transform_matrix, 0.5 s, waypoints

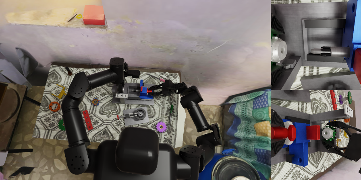R 449 -82 85, -2 86 -50, 100 2 -1, 22. L 444 125 78, -37 -2 -93, -93 -2 37, 61. Camera 68 15 1243, 32 1 -95, 6 -100 1
right matrix: -0.002 1.000 -0.018 0.449 0.505 0.016 0.863 -0.082 0.863 -0.007 -0.505 0.085; gripper: 0.022
left matrix: 0.026 -0.929 -0.369 0.444 -1.000 -0.021 -0.017 0.125 0.008 0.369 -0.929 0.078; gripper: 0.061

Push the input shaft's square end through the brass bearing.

right matrix: 0.000 1.000 -0.017 0.450 0.505 0.015 0.863 -0.083 0.863 -0.009 -0.505 0.085; gripper: 0.000
left matrix: 0.016 -0.929 -0.369 0.444 -1.000 -0.016 -0.004 0.131 -0.002 0.369 -0.930 0.078; gripper: 0.020
